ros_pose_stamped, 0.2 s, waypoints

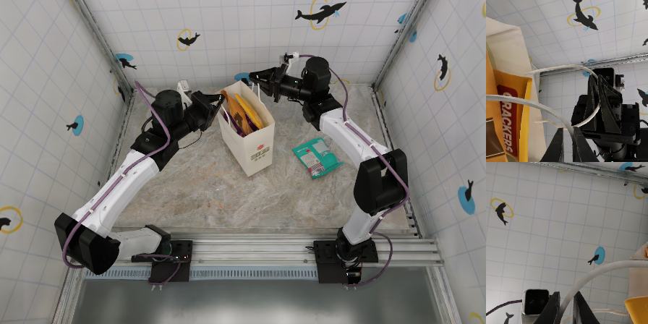R 424 -7 382, 38 92 0, 14 -6 -99, 7. L 349 87 374, 76 -62 -20, -1 -31 95, 6. Camera -174 0 943, 49 3 -87, 1 -100 -3
right_pose: {position: {x: 0.4244, y: -0.0069, z: 0.3819}, orientation: {x: -0.702, y: 0.083, z: -0.191, w: 0.681}}
right_gripper: {position: 0.0074}
left_pose: {position: {x: 0.3489, y: 0.0870, z: 0.3745}, orientation: {x: 0.733, y: 0.244, z: 0.341, w: 0.535}}
left_gripper: {position: 0.0061}

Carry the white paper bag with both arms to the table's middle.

right_pose: {position: {x: 0.4252, y: -0.0132, z: 0.3767}, orientation: {x: -0.697, y: 0.087, z: -0.200, w: 0.683}}
right_gripper: {position: 0.0000}
left_pose: {position: {x: 0.3544, y: 0.0818, z: 0.3631}, orientation: {x: 0.724, y: 0.239, z: 0.355, w: 0.540}}
left_gripper: {position: 0.0000}
